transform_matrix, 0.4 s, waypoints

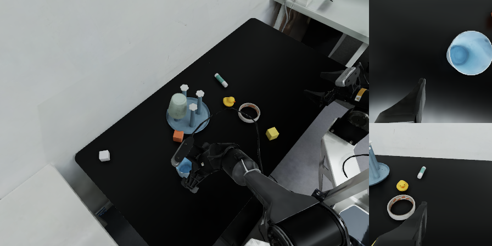R 171 -310 203, 92 -9 -38, -6 -100 7, 100. L 299 203 145, 35 4 -94, 20 -98 3, 100. Camera 136 430 885, 35 -38 -86, -74 -67 0
right matrix: 0.384 -0.064 0.921 0.171 0.042 -0.995 -0.087 -0.310 0.922 0.072 -0.380 0.203; gripper: 0.100
left matrix: 0.916 0.197 0.351 0.299 0.194 -0.980 0.043 0.203 0.352 0.029 -0.935 0.145; gripper: 0.100

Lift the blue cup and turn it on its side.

left matrix: 0.910 0.259 0.323 0.329 0.243 -0.966 0.091 0.183 0.336 -0.004 -0.942 0.127
